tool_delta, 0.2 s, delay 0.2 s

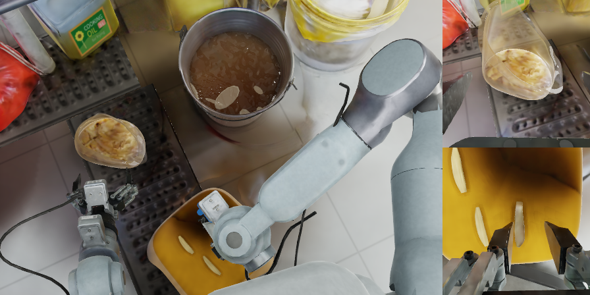R 19 1205 110, -4 100 5, 79 0 61, 33. L -260 1192 264, -12 55 83, 99 1 14, 101. Camera 1437, 0 97 26, 100 0 0

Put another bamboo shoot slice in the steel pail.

R489494511500498500501
